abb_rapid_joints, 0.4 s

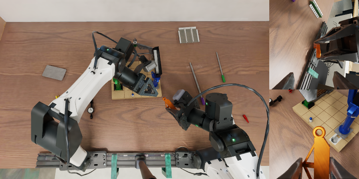R joints 16 42 33 -37 -31 -22, 204 -112 175, 48 63 -61, 77 -64 -6, 31. L joints -29 104 87 -68 60 12, 252 -36 210, -35 -79 -50, -46 -33 83, 47. Camera 62 32 784, 33 -1 -94, 0 -100 0
T_ROB_R: MoveAbsJ [16.0,41.6,33.1,-36.6,-30.7,-22.5], vmax, fine, tool0;
T_ROB_R: g_MoveTo 31.0;
T_ROB_L: MoveAbsJ [-28.9,104.3,86.8,-67.9,60.1,11.5], vmax, fine, tool0;
T_ROB_L: g_MoveTo 46.8;

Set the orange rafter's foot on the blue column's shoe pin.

T_ROB_R: MoveAbsJ [16.0,41.3,33.0,-37.0,-30.9,-22.4], vmax, fine, tool0;
T_ROB_R: g_MoveTo 0.0;
T_ROB_L: MoveAbsJ [-29.2,105.4,88.1,-68.7,61.7,12.5], vmax, fine, tool0;
T_ROB_L: g_MoveTo 46.0;
